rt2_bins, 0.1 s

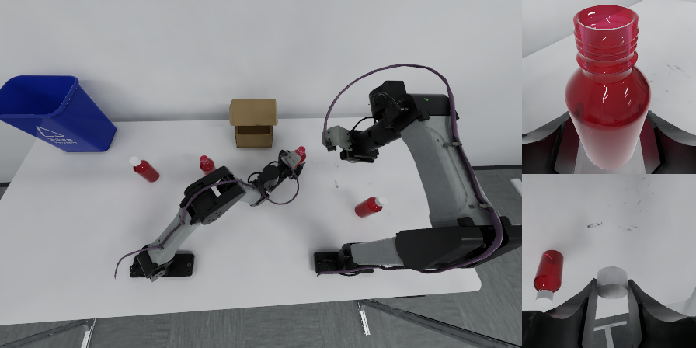R 305 -313 237, 20 17 -96, 98 -4 20, 31. L 392 -183 70, 68 -73 7, -73 -68 -4, 55. Camera -1 1 728, 44 -3 -90, -1 -100 3

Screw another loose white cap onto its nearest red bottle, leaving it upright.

0 128 128 128 128 128 128 178 127 117 126 131 124 134 107
